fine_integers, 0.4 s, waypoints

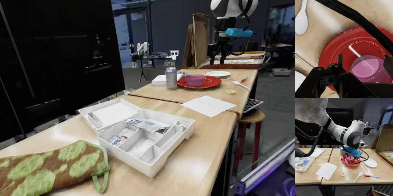R 477 -164 136, 14 7 -99, 14 99 8, 69. Camera -55 579 286, 82 -46 -35, -52 -85 -10
47732,-16439,13581,2139,29971,1139,6881

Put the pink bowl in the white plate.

56238,-18695,8665,9286,29347,2604,3617
